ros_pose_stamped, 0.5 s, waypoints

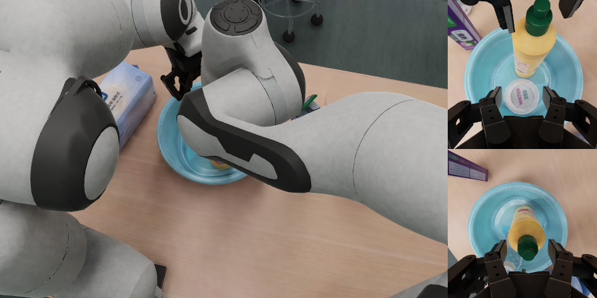R 335 98 237, 2 6 -100, -91 40 0, 55. L 404 155 189, -27 -31 -91, -76 64 1, 55. Camera -59 11 1061, 37 8 -92, 21 -98 0
right_pose: {position: {x: 0.3348, y: 0.0983, z: 0.2371}, orientation: {x: -0.546, y: 0.837, z: 0.020, w: 0.027}}
right_gripper: {position: 0.0552}
left_pose: {position: {x: 0.4037, y: 0.1549, z: 0.1892}, orientation: {x: 0.413, y: -0.886, z: 0.086, w: 0.191}}
left_gripper: {position: 0.0551}

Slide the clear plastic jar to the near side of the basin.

right_pose: {position: {x: 0.3472, y: 0.0693, z: 0.3060}, orientation: {x: -0.570, y: 0.820, z: 0.029, w: 0.027}}
right_gripper: {position: 0.0554}
left_pose: {position: {x: 0.4036, y: 0.1546, z: 0.2092}, orientation: {x: 0.412, y: -0.887, z: 0.086, w: 0.189}}
left_gripper: {position: 0.0552}
